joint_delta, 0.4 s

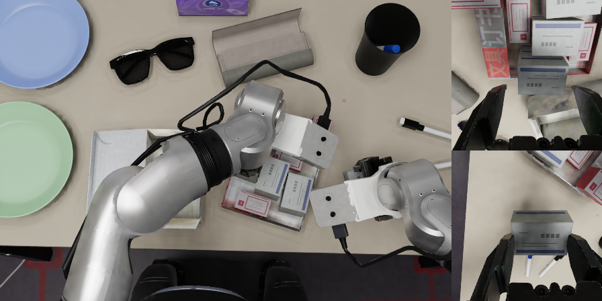R joints -111 -94 113 -29 20 19 53, 244 -202 113, 21 8 -97, 93 30 22, 48. L joints -115 7 -103 39 -40 40 -72, 300 -47 99, -1 0 -100, -95 31 1, 67. Camera 94 -10 905, 24 1 -97, 3 -100 0

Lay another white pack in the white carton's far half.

R500500500500500500500489 L515503496485499503520501
